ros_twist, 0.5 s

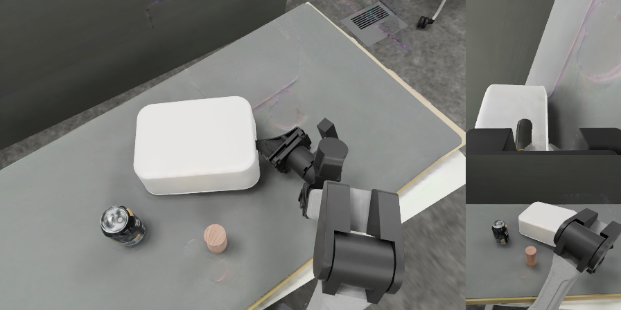R 312 -322 46, 93 -28 -24, -31 -25 -92, 18. Camera 149 -1 759, 25 -34 -91, -81 -58 -1

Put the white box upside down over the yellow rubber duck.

twist: {linear: {x: 0.000, y: 0.001, z: 0.000}, angular: {x: 0.00, y: 0.00, z: 0.00}}
gripper: {position: 0.000}
